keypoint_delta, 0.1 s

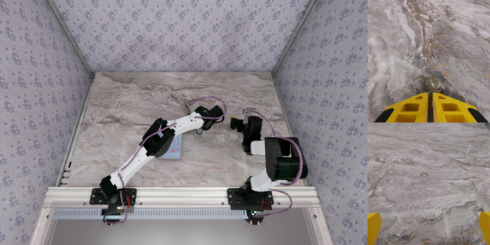R 318 881 536, 11 46 88, 99 -6 -9, 93. L 40 929 598, -36 60 71, 87 -4 48, 5. Camera 945, 0 86 50, 100 0 0

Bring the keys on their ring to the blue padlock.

R500500500 L500495499496499499504498503
